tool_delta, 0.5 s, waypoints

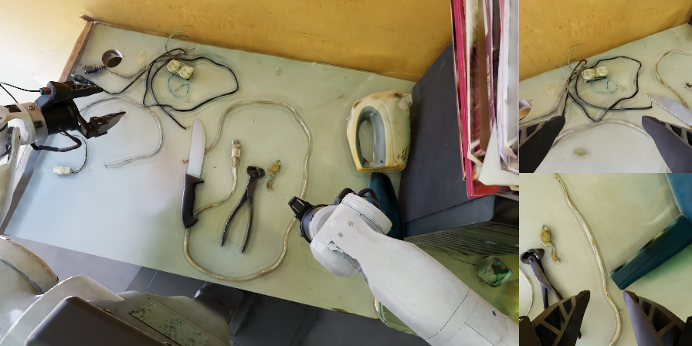R 102 722 84, -8 97 21, 76 20 -62, 38. L -359 710 361, 58 61 54, 68 -1 -73, 82. Camera 842, 0 97 26, 100 0 0

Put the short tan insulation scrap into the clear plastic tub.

R515431525497507444501
